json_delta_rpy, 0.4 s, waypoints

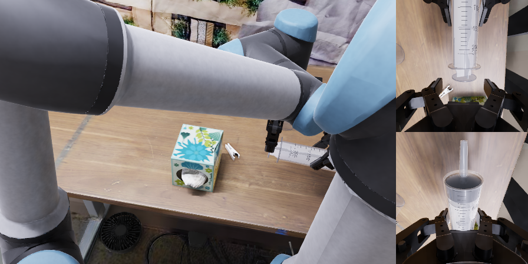R 434 -186 126, 4 50 -87, -100 9 0, 46. L 447 -72 157, 0 0 -100, -100 10 0, 72. Camera -119 0 713, 70 13 -70, 18 -98 -1

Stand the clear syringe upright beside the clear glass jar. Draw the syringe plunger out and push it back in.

{"right": {"position": {"x": 0.3, "y": -0.6, "z": 0.1}, "grip": 0.07}, "left": {"position": {"x": -0.1, "y": 6.8, "z": 15.7}, "rotation": {"roll": 0.1, "pitch": 0.2, "yaw": 0.0}}}
